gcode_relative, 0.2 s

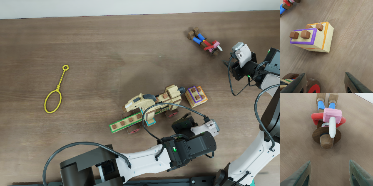R 478 -347 60, 72 44 -53, 60 -78 17, 41. L 222 -159 89, 70 -37 -60, -70 -50 -51, 42. Camera 29 31 896, 35 -1 -94, -3 -100 0

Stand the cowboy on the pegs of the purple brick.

T1 G91 G1 X-0.3 Y0.3 Z-0.1 A0.0 B0.0 C0.0 S41.5
T2 G91 G1 X0.0 Y0.0 Z0.0 A0.0 B0.0 C0.0 S42.6
